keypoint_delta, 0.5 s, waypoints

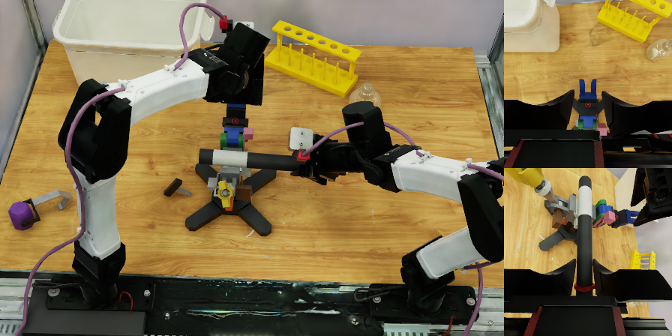R 88 1060 905, -85 42 33, 8 -50 86, 32. L -31 1008 1049, 6 65 76, 100 0 -7, 58. Camera 1199, 0 77 64, 100 0 0

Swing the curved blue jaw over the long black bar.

R500500500503484528498516473 L501520523506500500497501501
